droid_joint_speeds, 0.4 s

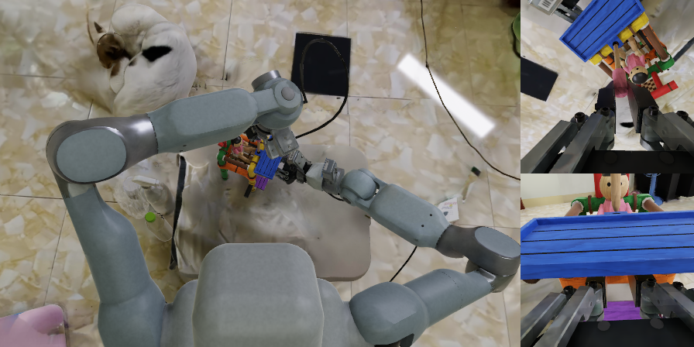R joints -12 30 -52 103 58 8 -18, 472 -14 141, 39 88 -26, 91 -41 0, 20. L joints -68 -79 90 -93 -26 6 74, 472 -9 299, 25 11 -96, -44 90 0, 13. Camera -4 -2 1285, 35 -1 -94, -1 -100 0

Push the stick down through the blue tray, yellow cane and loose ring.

[0.00, 0.00, 0.00, 0.00, 0.00, 0.00, 0.00, 0.90, 0.02, 0.00, 0.02, -0.02, 0.01, 0.02, -0.03, 1.00]
